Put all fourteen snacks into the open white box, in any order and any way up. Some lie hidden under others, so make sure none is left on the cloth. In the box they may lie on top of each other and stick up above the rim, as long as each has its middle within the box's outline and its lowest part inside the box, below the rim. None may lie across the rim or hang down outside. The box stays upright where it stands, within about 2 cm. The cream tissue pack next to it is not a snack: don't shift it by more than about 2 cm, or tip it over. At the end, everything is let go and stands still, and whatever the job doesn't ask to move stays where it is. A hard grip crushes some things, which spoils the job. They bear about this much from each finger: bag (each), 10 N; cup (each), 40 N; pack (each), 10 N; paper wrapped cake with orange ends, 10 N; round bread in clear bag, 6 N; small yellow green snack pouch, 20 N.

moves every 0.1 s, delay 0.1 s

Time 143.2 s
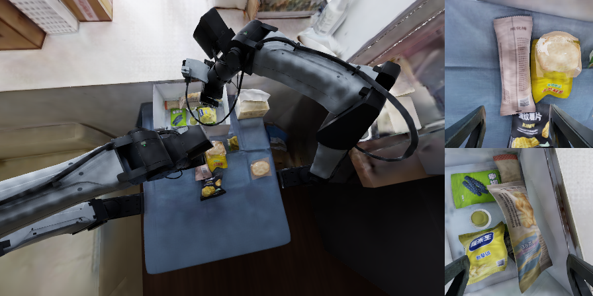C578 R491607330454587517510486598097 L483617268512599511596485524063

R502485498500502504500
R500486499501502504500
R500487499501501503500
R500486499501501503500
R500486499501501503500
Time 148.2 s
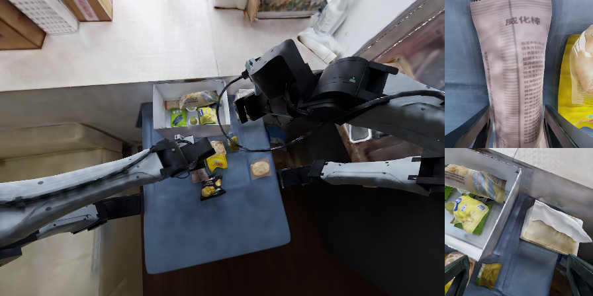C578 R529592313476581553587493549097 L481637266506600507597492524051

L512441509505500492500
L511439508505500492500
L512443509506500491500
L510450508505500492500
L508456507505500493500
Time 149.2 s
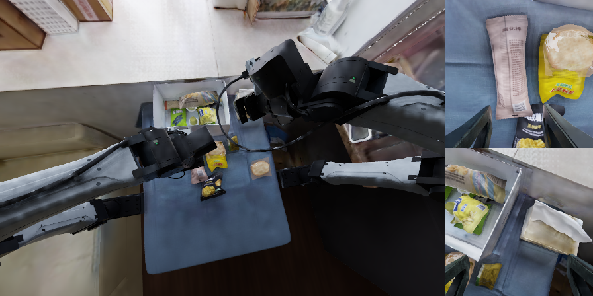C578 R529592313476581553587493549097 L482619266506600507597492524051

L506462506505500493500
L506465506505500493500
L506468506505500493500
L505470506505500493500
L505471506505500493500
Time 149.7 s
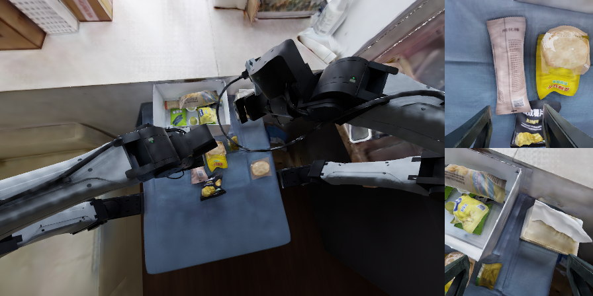C578 R529592313476581553587493549097 L482617266506600507597492524051

L505472505505500493500
L505472505505500493500
L504476505504500494500
L502486504503500497500
L500497502
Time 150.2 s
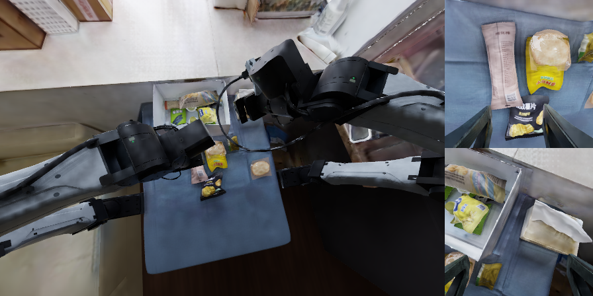C578 R529592313476581553587493549097 L484610267513599511596485524051

L499502501
L498502501
L499502501
L499502500
hold
hold
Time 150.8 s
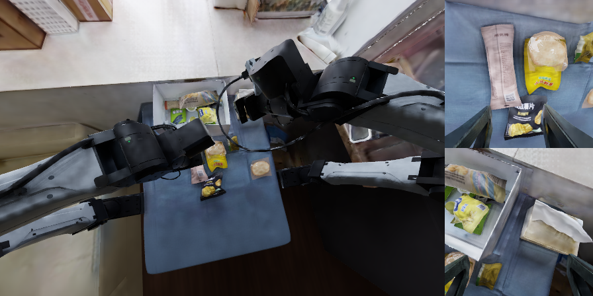C578 R529592313476581553587493550097 L484609268513598512596485524051

hold
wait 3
L498515499499499503519
L497529499498499504519
L493543497497498509509
L492552496495498512500
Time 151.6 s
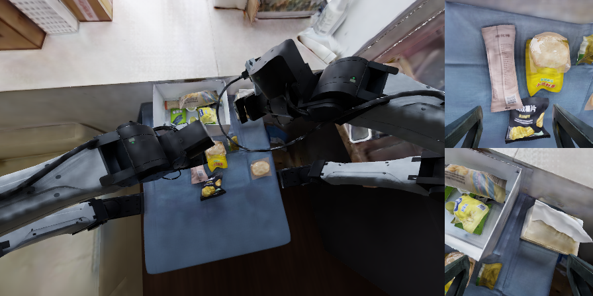C578 R529592313476581553587493550097 L483612268511599512596486524069

L492551496495497513500
L494550496496497510500
L495550496498497507500
L496538496498498505500
L495535494498498505500
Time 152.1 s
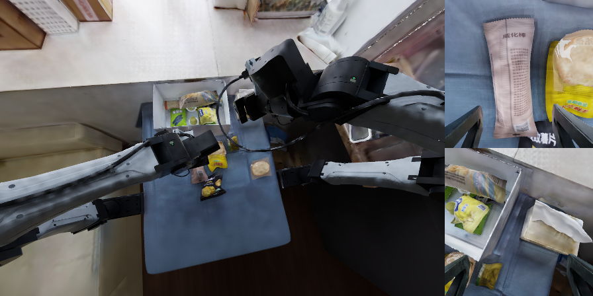C578 R529592313476581553587493550097 L482629268500600508597498525069

L498534496499498503500
L497534495499498503500
L494531494498498504500
L495522494498499503500
L497515495
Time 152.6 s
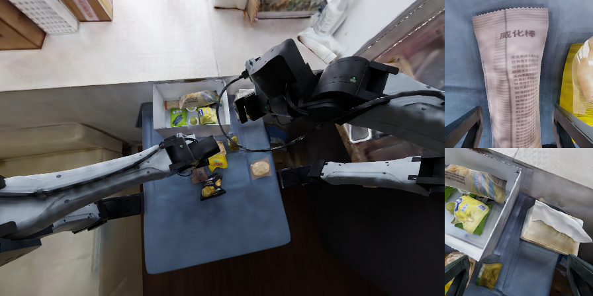C578 R529592313476581553587493550097 L481639268499600508597499525069

L497512495
L497511495
L497511495
L497511495
L497510495
L499506497
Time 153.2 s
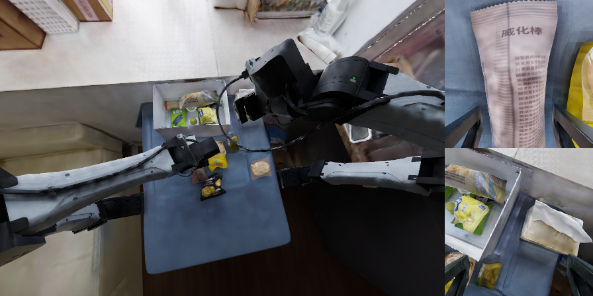C578 R529592313476581553587493550097 L481641267497600507597501525069

L500502498500499500495
L500501499500499500495
L499500499500499500495
L500500500500500500495
L500500500500500500495
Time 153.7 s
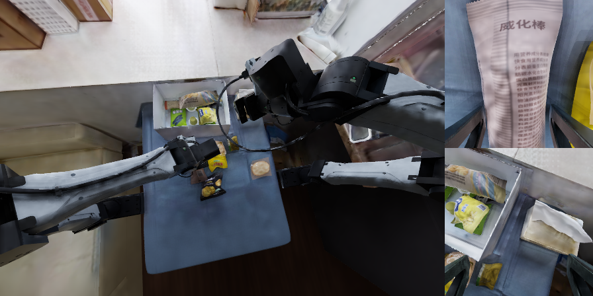C578 R529592313476581553587493550097 L481642266497600507596501526063

L500500500500500500495
L500500500500500500495
L500499500500500500495
L500499500500500500495
L500499500500500500495
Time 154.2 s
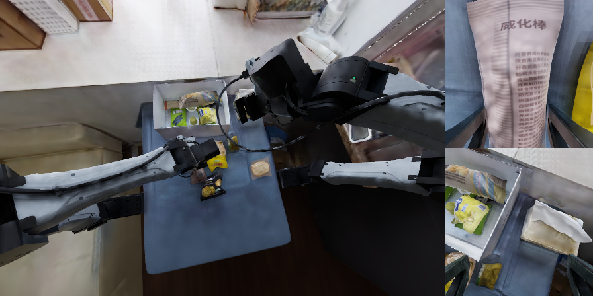C578 R529592313476581553587493550097 L480642266497600507596501527059

L500492500500500500508
L500485500
L501470501
L503455502
L511435507503500495500
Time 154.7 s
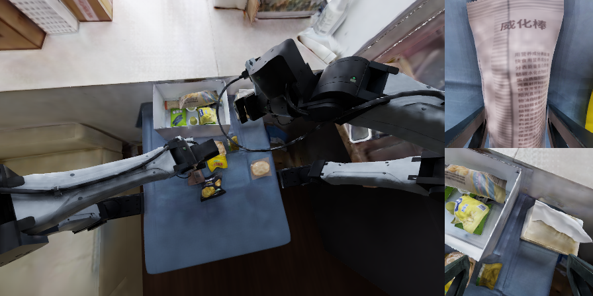C578 R529592313476581553587493550097 L477641265491600503596508526059

L515421510505500492500
L514424510506500491500
L511431509505500492500
L508453507504500494500
L508471506504500494500
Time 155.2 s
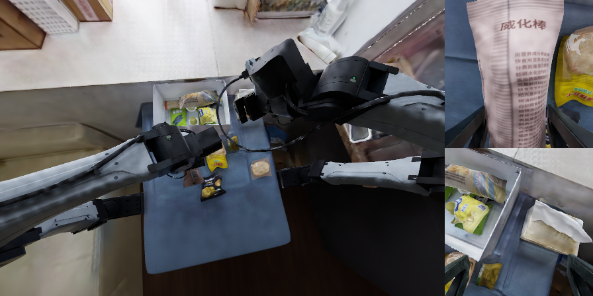C578 R529592313476581553587493550097 L479618266492600504596507526059

L505481505503500495500
L503482504503500496500
L503483504503500496500
L504483504503500495500
L504484504503500496500
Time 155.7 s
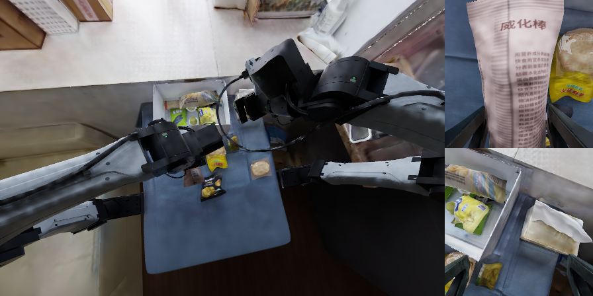C578 R529592313476581553587493550097 L480616266493600505596505527059

L502488503502500497500
L501494502
hold
hold
hold
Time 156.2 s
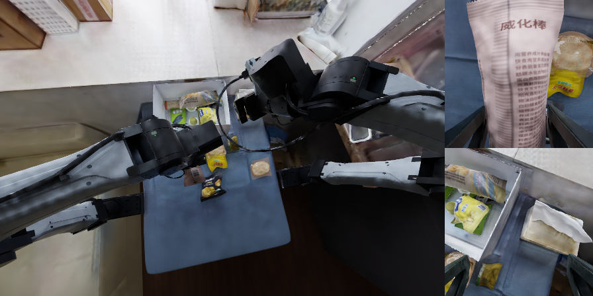C578 R529592313476581553587493550097 L481612267497600507596501527059

L499494503500504500500
L498486506499508499500
L498480513498515498500
L497477520497521497500
L497479524496525496500
L498484524495528496500
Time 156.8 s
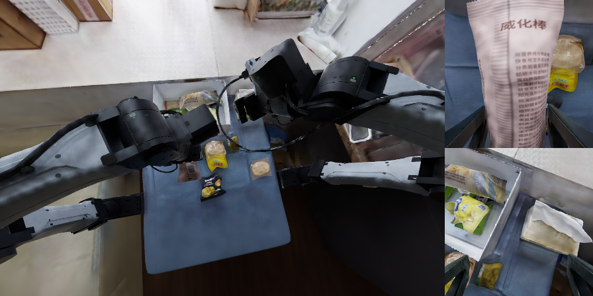C578 R529592313476581553587493550097 L479604271499600507599500515059

L498490522494530496500
L499495521494531496500
L500500521495532496500
L501500520496532495500
L500500520497531495500
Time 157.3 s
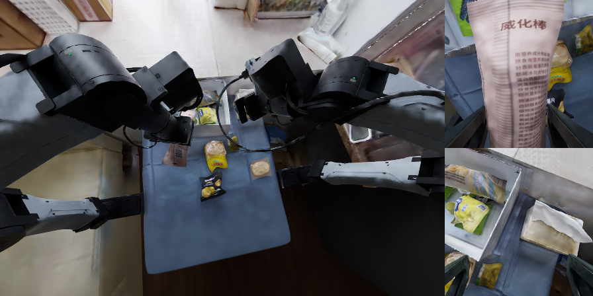C578 R529592313476581553587493550097 L476595283508600506598493483059

L500500520498531494500
L501501520499531493500
L501502520499531493500
L501503520499531493500
L502503521500531493500
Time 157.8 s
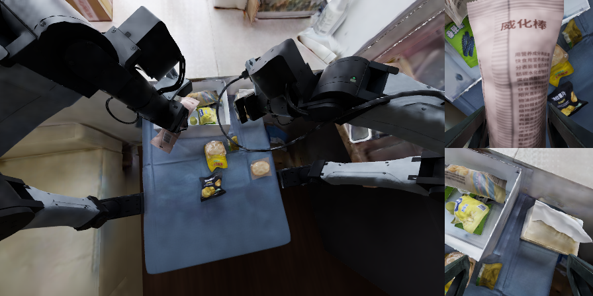C578 R529592313476581553587493550097 L474590292517598505587487452059

L502505522501531493500
L502506522501531493500
L501509523501531494500
L502512524501531494500
L502519524501531493500
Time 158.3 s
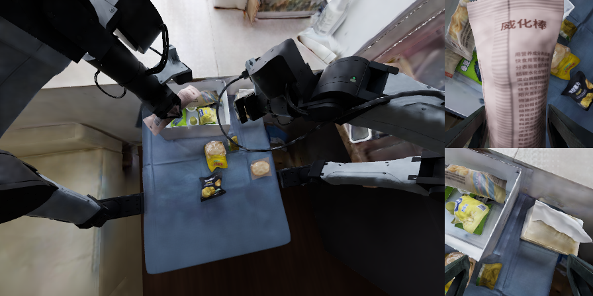C578 R529592313476581553587493550097 L472588302525597503565486425059

L502524523501531493500
L502531519500531493500
L504535516500531493500
L506541512500532492500
L506548507498532493500
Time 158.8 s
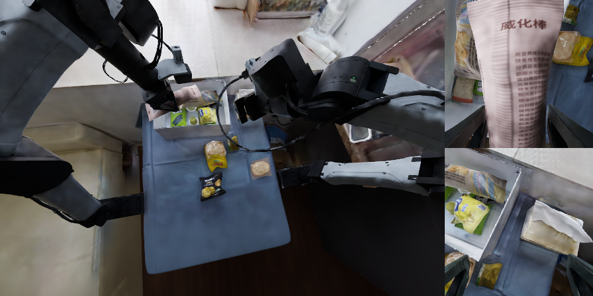C578 R529592313476581553587493550097 L470594311530596498535488407059

L505557501493526496500
L505563498490520498500
L504555496490513499500
L503552495490509499500
L503550495490506500500
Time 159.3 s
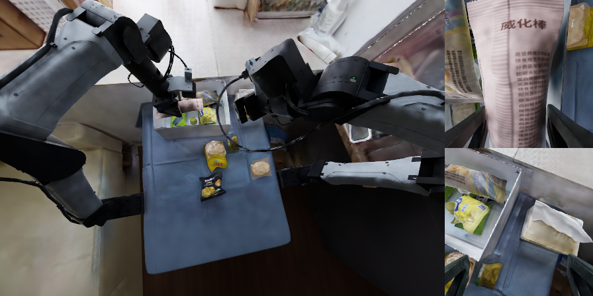C578 R529592313476581553587493550097 L471610313529595488511485402059

L503548495490504500500
L502546494491502499500
R499507493500501500495 L501535494492501499500
R498513486500502500495 L501525493493501498500
R499523477499506500495 L502520494493501498500
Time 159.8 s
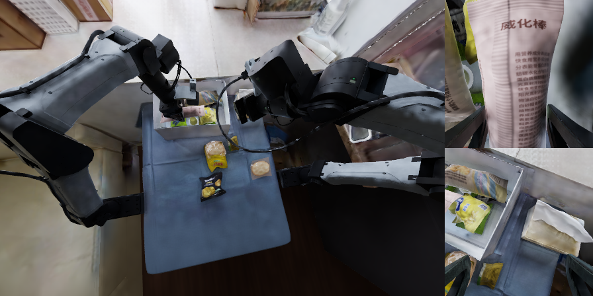C578 R528592311475581553586494550094 L471620313527595484508482402059

R503532472499510500495 L501519493493501498500
R506529475499511500495 L502519494494501498500
R506528476500513501495 L502519494494501498519
R506528476501515502495 L501517495494501498519
R506530475501515502495 L500511496496501499510
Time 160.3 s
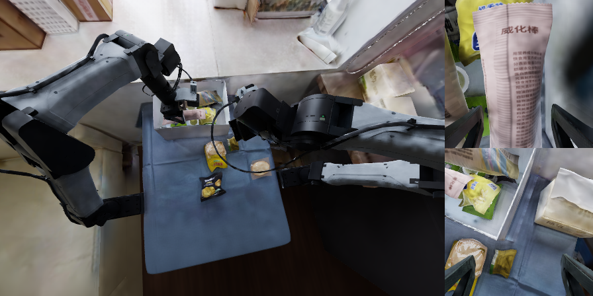C578 R525602299478583552589495546085 L471623313528594481507479403072

R506532475500516502495 L500505498
R506535475500517501495
R506536476501517500495
R507536476501516500495 L500491500
R508536476502516501495 L500483500
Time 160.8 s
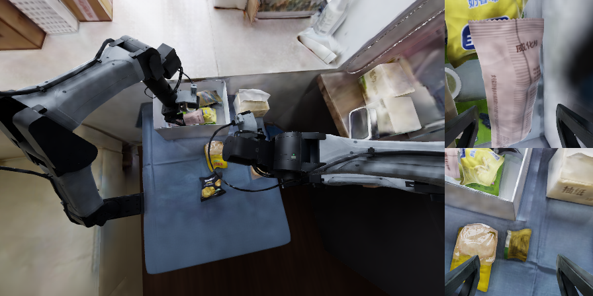C578 R523612285482583552594499534075 L471625312528593479506476403077

R509529483502513500495 L501482502
R509524488503511500495 L502469505504496498500
R509520492503510500495 L501461504504493498500
R510518495503508499495 L500461504504492498500
R511514500503506498495 L498456505507489496500
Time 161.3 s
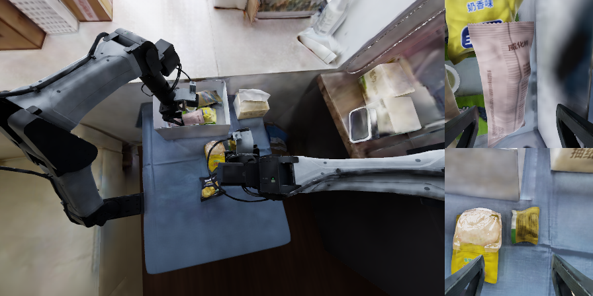C578 R523620276486583553597501524066 L471621311528593477508474404077

R511510504503504497500 L494454503508487495500
R510509505503503497500 L492453500507487495500
R510509505503502497500 L493461500506489496500
R510509505503502496500 L493472498504491497521
R508507504503501497500 L492479497502492498521
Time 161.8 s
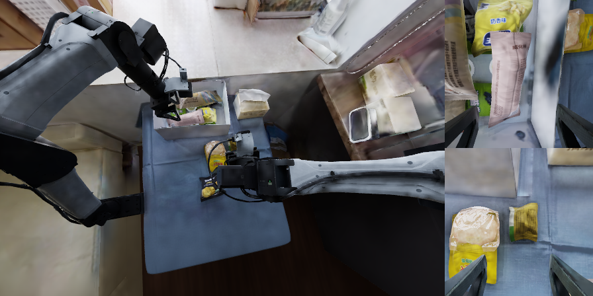C578 R524622276488583554598501520063 L469610312534593486518479404082

R505504503 L491479497502493498510
R503501502 L492477499504494498500
L493476498504494498500
L493477498504494498500
L493478498504495498500
